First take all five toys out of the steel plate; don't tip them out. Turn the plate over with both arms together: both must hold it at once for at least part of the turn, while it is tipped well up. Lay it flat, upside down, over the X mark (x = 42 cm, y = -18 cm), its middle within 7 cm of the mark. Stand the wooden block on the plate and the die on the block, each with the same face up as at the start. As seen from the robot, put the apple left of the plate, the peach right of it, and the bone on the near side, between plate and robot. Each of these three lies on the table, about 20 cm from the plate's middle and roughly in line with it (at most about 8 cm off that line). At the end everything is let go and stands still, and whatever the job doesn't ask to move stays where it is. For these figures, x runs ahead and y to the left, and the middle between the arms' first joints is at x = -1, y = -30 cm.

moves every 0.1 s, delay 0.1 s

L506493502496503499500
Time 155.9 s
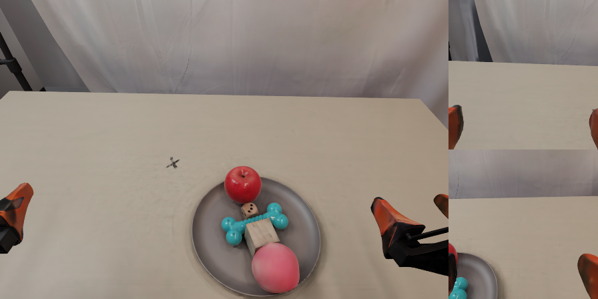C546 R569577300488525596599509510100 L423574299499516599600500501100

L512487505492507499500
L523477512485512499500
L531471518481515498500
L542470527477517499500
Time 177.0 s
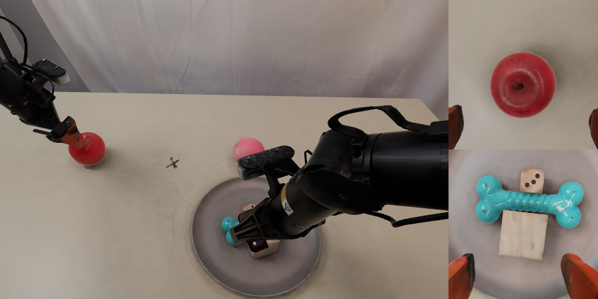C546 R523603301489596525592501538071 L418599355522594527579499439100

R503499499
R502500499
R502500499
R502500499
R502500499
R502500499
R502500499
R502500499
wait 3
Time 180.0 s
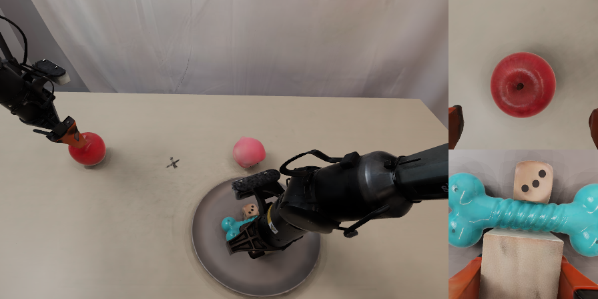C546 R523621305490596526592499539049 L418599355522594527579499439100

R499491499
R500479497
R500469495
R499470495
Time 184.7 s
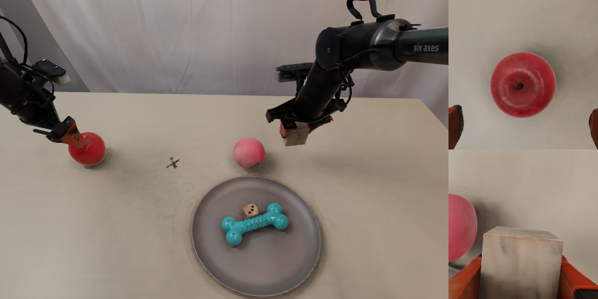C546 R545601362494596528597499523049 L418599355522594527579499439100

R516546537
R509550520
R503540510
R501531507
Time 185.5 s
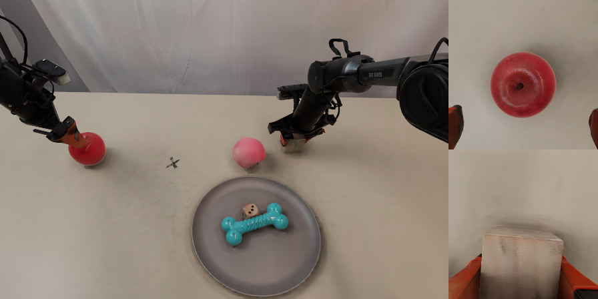C546 R550621374495596526598499521049 L418599355522594527579499439100

R501507501501500501505
R501506501
R501506500
R502506500
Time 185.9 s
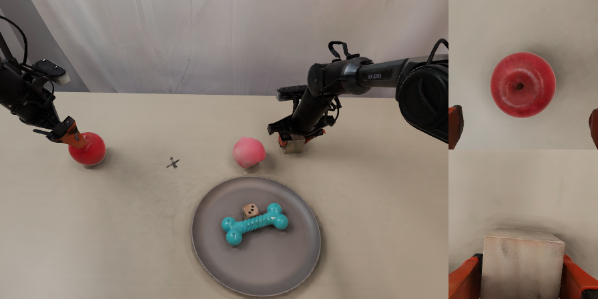C546 R550622374495596527598499521056 L418599355522594527579499439100

R502506500
R502505500500501501515
R502504500499501501515
R503494497500501500507
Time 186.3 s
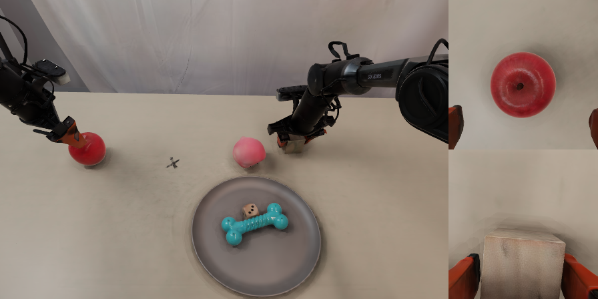C546 R550622374495596527598500521066 L418599355522594527579499439100

R504484494
R503466485
R501452479
R491455463499499500495
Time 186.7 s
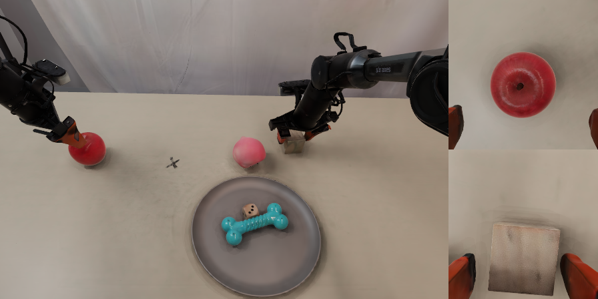C546 R550615372494596528598500521070 L418599355522594527579499439100

R480463450498497500495
R471480439498496500492
R466492434498496500494
R466500434499497499492
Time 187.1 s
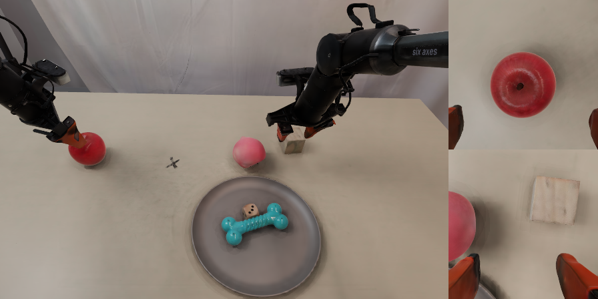C546 R542602356493596526597501524062 L418599355522594527579499439100

R466502437501497500495
R466503439501498500493
R466505440501498501495
R469509447501498501494
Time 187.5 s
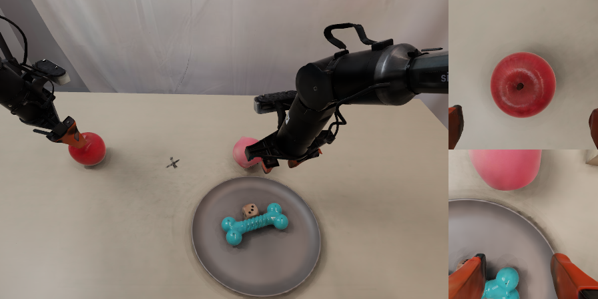C546 R530602333492597524596500529052 L418599355522594527579499439100

R474512454
R481513467502499500500
R487512477
R493508489
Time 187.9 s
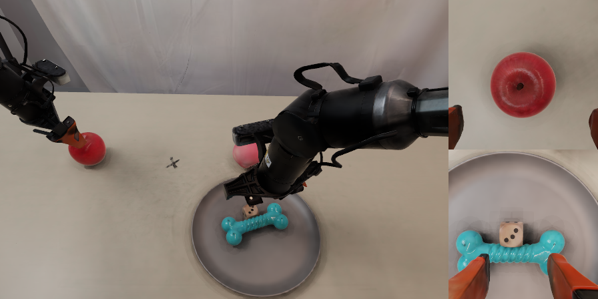C546 R522605317492597524595500532048 L418599355522594527579499439100

R498504497
hold
hold
hold
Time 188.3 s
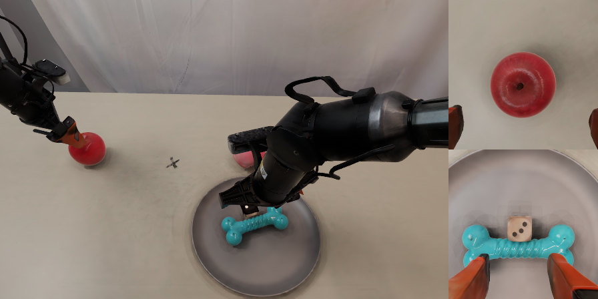C546 R520606315492596525595499531048 L418599355522594527579499439100

hold
hold
hold
hold
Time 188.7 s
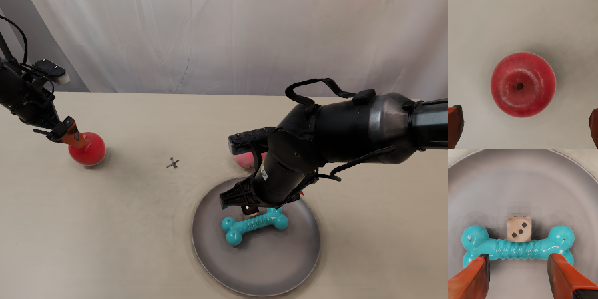C546 R521607316492596526595499532048 L418599355522594527579499439100

hold
R499508503
R498516506
R497530510
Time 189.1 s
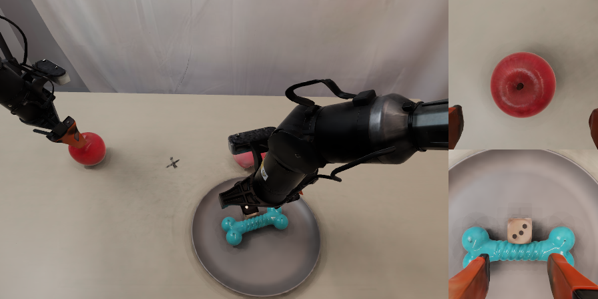C546 R520607316491596527595500532048 L418599355522594527579499439100

R498541512
R498540511
R499535509
R499526506
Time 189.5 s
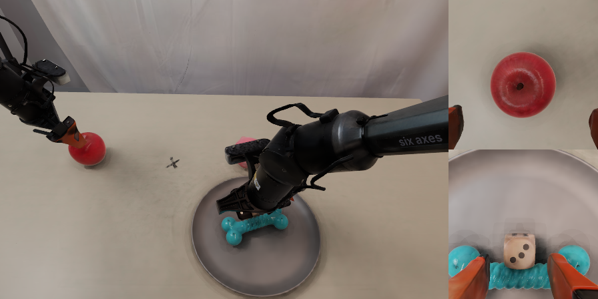C546 R519618320491596527595500532048 L418599355522594527579499439100

R500521505
R501518503
R501516503
R501512501499500499460
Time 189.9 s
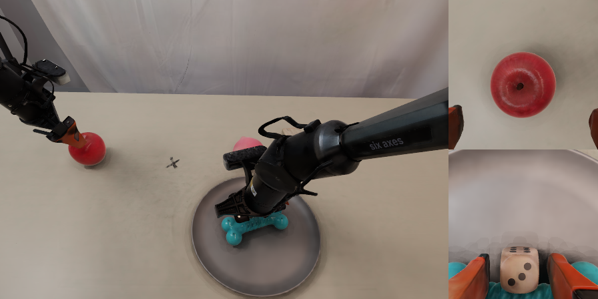C546 R518623321491596527595500532048 L418599355522594527579499439100

R502509500499500499460
R502506500499500499469
R503506499498500499475
R503506499498500499475
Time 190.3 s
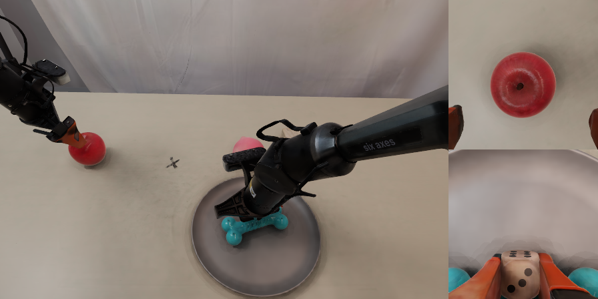C546 R518624322491596527595500532027 L418599355522594527579499439100

R503506499498500499475
R502500499
R501493500
R501481503
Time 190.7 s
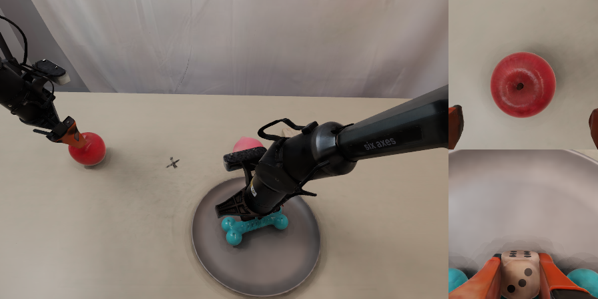C546 R518624322491596527595500533027 L418599355522594527579499439100

R499469506
R498469506
R498474505
R499485503
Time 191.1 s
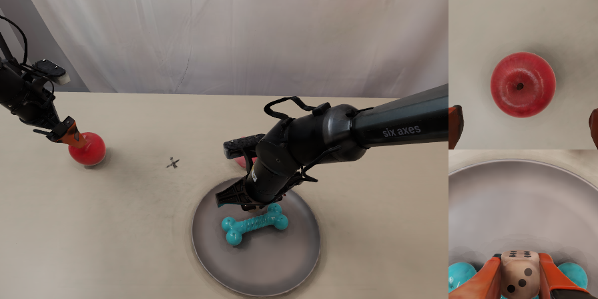C546 R518616323491596526595500532027 L418599355522594527579499439100

R499492502
R499496500
R499497501
R498497501
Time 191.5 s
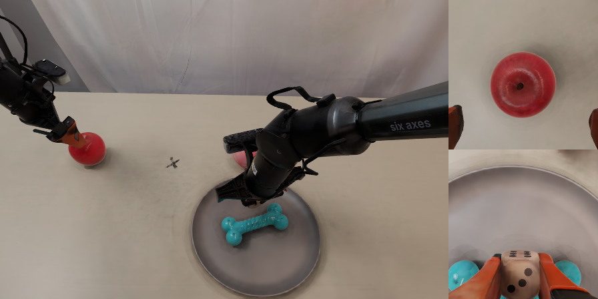C546 R519614324492596526595499532027 L418599355522594527579499439100

R498497501
R498496501
R498496501
R498497501
R498497501
R498497501
R498497501
R498497501
R499497501
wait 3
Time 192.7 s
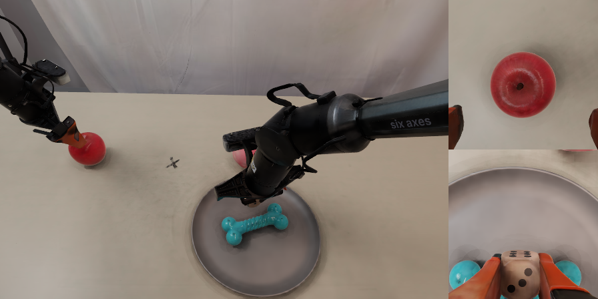C546 R518614324492596526595500532027 L418599355522594527579499439100

hold
R507495507500502500490
R514492513
R527488524500505500490 L510497496500502500500
R537488532500506500490 L519494491500504500500
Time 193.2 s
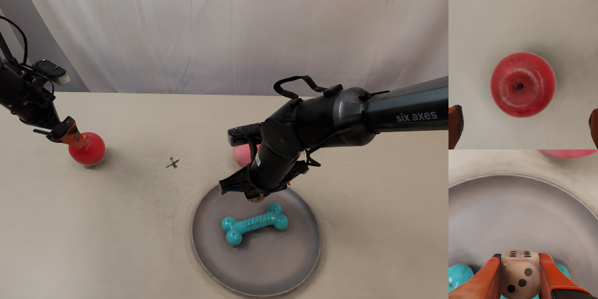C546 R521612327492596526595500530027 L418599355522594527579499439100

R546490540500507500490 L537490483500507500500
R551493544500507500490 L553486476500509500500
R553498546500508499490 L565488471500511500494
R554503545499508499490 L569491469500511500494
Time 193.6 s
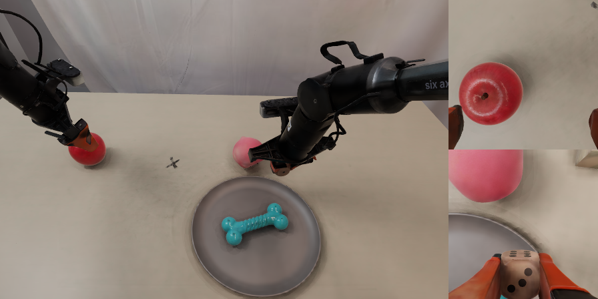C546 R537607341493596528598501521027 L430596349524594525574499433099

R554506545498508499490 L571495467500512500494
R555506545498508499490 L571497468501511500500
R554508545498508499490 L570497470502511500495
R554509545498508499490 L570498470502511500500
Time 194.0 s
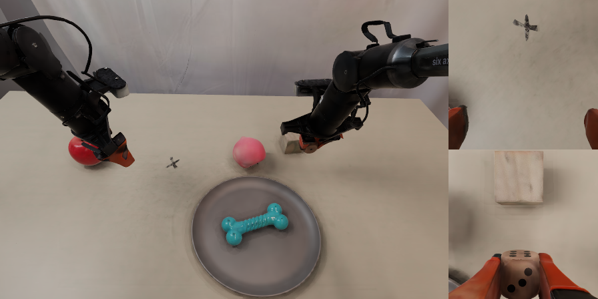C546 R555606357497596529599500510027 L454594338527594519563497423091

R551519542498508500490 L570498470502511500495
R548529540498507500490 L570498470502511499500
R532539527498505500490 L570499470502511499495
R518545514 L571500471502511499500
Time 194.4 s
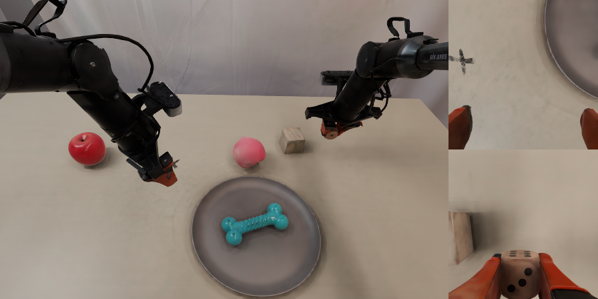C546 R572611372500596529600500501027 L478594327529594515552498414085

R505540506 L572507472502511499495
R500532505 L571512473502511499500
R500524502 L561519477502510499500
R499521500 L553523481502509499500
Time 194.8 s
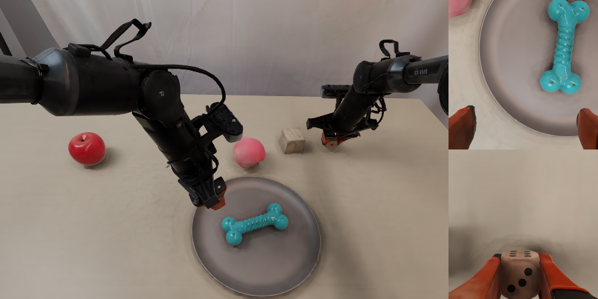C546 R575622375500596527600500500027 L501598316531594511539498408079

R499517498500500500514 L539521487502506499500
R499514498499500500508 L529516491502505499500
R499511497499500500521 L518507497502502498500
R499510497499500500515 L510501500
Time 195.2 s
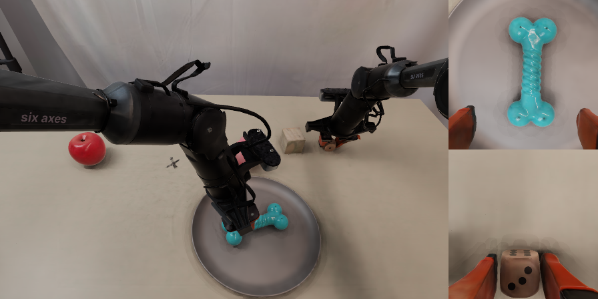C546 R576624375500596528600500500039 L512605311531595509532498405079

R499498494499500500508 L506499502
R499487492 L505498502
R499472488 L505498501
R499459486 L505498501
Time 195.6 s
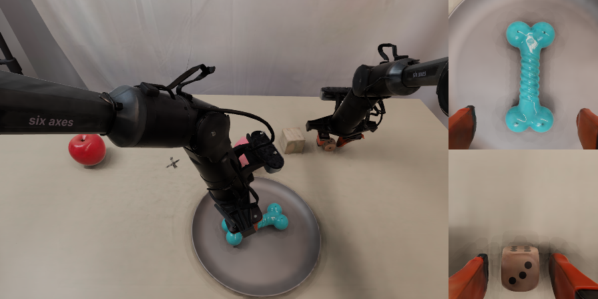C546 R575621374500596528600500500050 L513605311532594509532498405079

R500463486 L504499501
R500472488 L504499501
R501487492 L504499501
R501495496 L504499501
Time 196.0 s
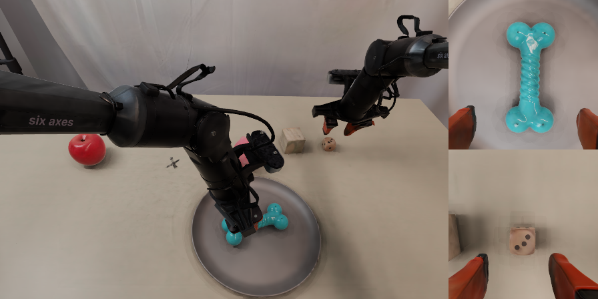C546 R575609371500596528600500500050 L513605311532594509532498405079

L504499501
L504499500
L503499500
hold
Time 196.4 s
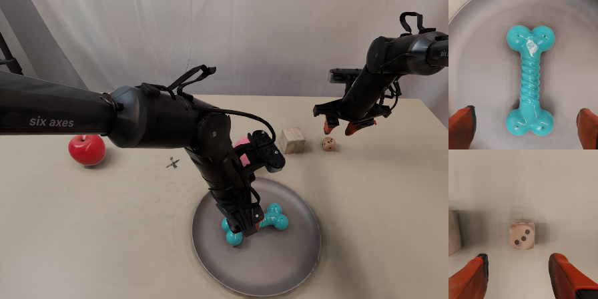C546 R575608370500596527600500500050 L514605311532594510532499405079

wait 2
L504508500
L507517500
L511529501
L513538501
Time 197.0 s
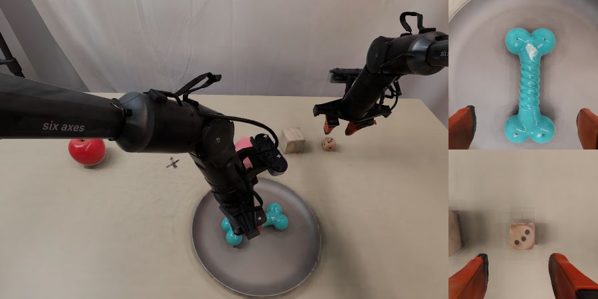C546 R575608370500596527600500500050 L516608312533594510532500405079

L512537501
L511531501
L509521502
L507515502
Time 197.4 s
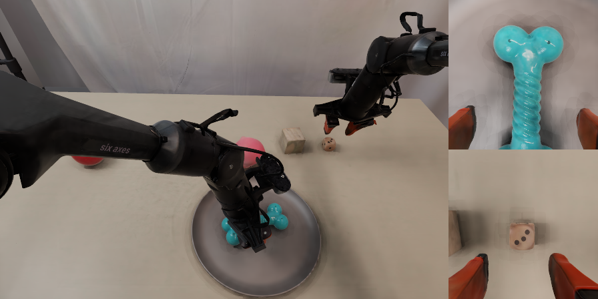C546 R575608370500596527600500500050 L519621312532594510533499405079

L506510502
L505509501
L504505501500501500460
L503502500500501500460
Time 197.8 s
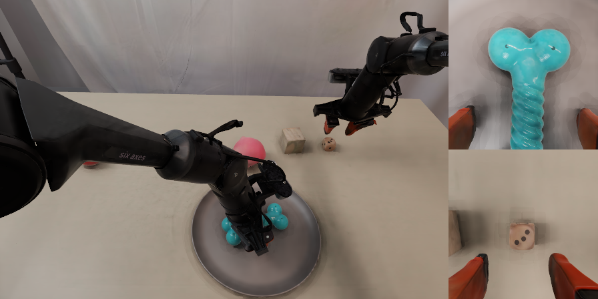C546 R575608370500596527600500500050 L521625313532594510533499405071

L501500500500501500460
L500501499500501500460
L499500499500501500470
L499500499500501500485
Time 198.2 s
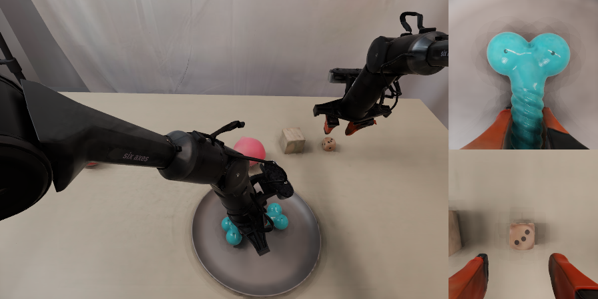C546 R575608370500596527600500500050 L521625313533594510532499405017

L499501499500501500485
L499501499500500500485
L499494499
L499487499
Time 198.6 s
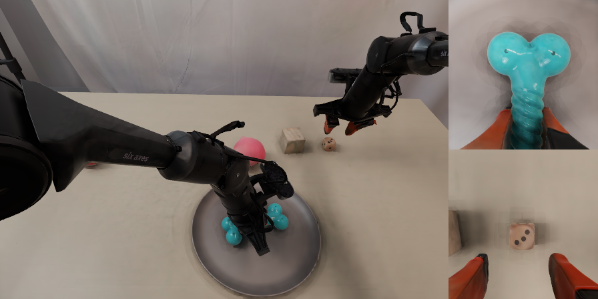C546 R575608370500596527600500500050 L522625313533594510532499405017

L499476499
L499465499
L500465499
L499470499
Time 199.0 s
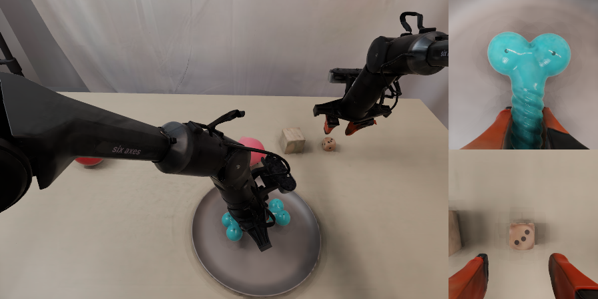C546 R575608370500596527600500500050 L522619313533594510532499405017

L498481499
L498489499
L498493499
L498494499
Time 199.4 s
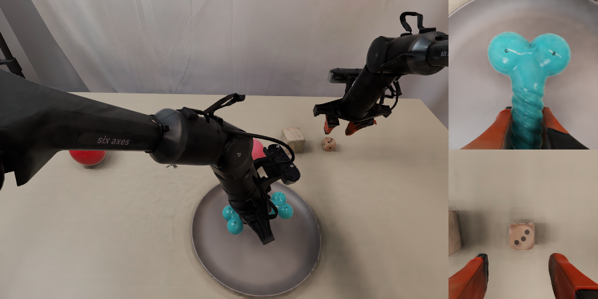C546 R575608370500596527600500500050 L522614313533594510532499405017

L499494500
L499494500
L499494500
L499494500
L499494500
L498494500
L499495500
L499497500
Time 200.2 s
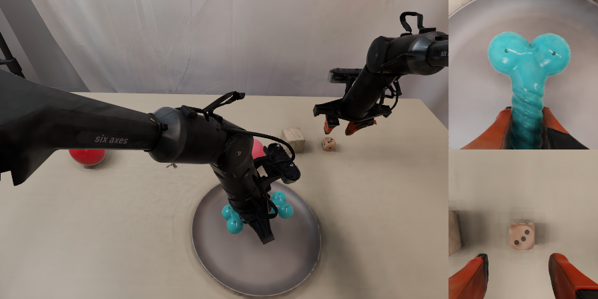C546 R575608370500596527600500500050 L522613313532594510532499405017

L499498500
L499498500
L499498500
L499498500
L499498500
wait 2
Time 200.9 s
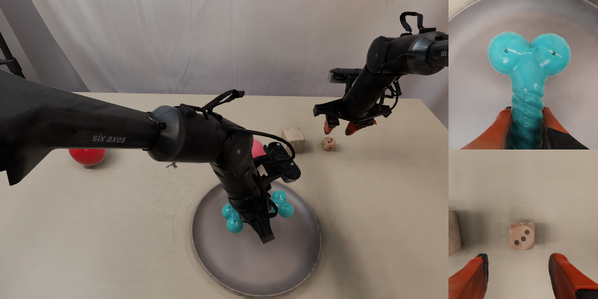C546 R575608370500596527600500500050 L522613313533594510532499405017

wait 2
L490501499500501500490
L480501498500502500490
L464502496500504500490
L453502498500504500490
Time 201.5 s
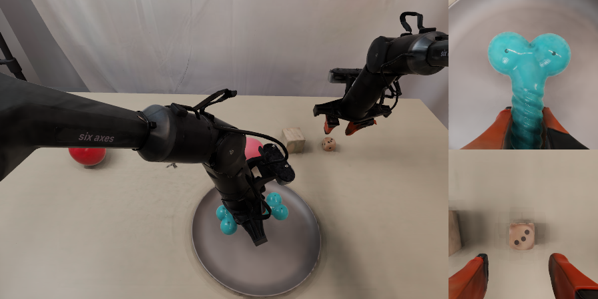C546 R575608370500596527600500500050 L517612311532594509530499405017

L442502498500505499490
L437502497501505499490
L434503496501506499490
L433504496501506499490
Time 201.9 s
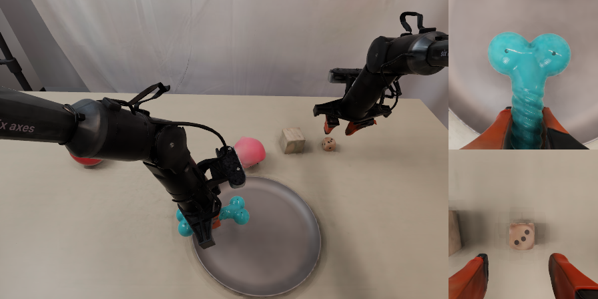C546 R575608370500596527600500500050 L497612309532595506524498403017

L435510496501507499490
L438515496501507499490
L456523497501505499490
L472527498
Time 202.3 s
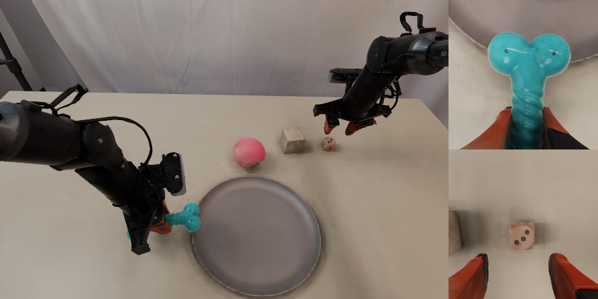C546 R575608370500596527600500500050 L476615308533594503517498402017

L487526500
L493525499
L496521499
L497518499
